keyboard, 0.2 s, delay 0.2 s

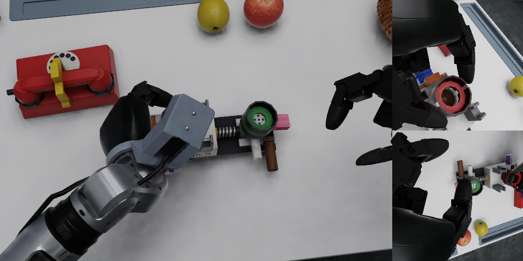R 185 558 188, -56 72 -42, -50 12 86, 45, tips 3 55 130, 1 109 124, -41 42 60. L -25 660 257, 64 70 32, 43 1 -90, 49, tips 3 -55 120, -1 -118 127, -40 -49 61. Camera 776, 0 94 34, 100 0 0

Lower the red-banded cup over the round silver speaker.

R> z5 L> f2 x15
